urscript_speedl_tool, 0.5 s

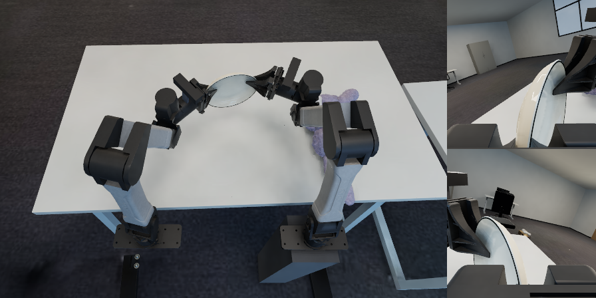R 96 647 640, -93 -11 35, 37 -29 88, 10. L -28 662 616, 71 -8 70, 70 24 -68, 15. Camera 846, 1 86 51, 100 -1 0

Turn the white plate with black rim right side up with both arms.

speedl(in_tool([-0.015, -0.012, -0.010, 0.05, -0.18, 0.22]), a=5) # right
rq_move(255) # right
speedl(in_tool([-0.017, 0.023, -0.010, -0.01, -0.13, -0.27]), a=5) # left
rq_move(255) # left
